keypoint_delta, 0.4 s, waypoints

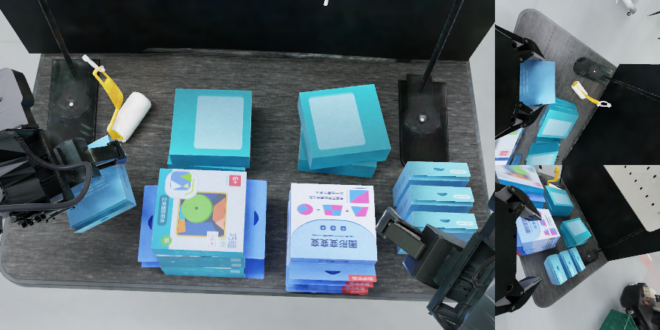R 218 744 256, -8 75 65, 88 36 -30, 106. L -216 775 355, 14 89 43, 89 -30 33, 85. Camera 907, 0 91 42, 100 0 0

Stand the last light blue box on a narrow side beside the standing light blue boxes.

R465456510505463527436532466 L571450494496465532570502498
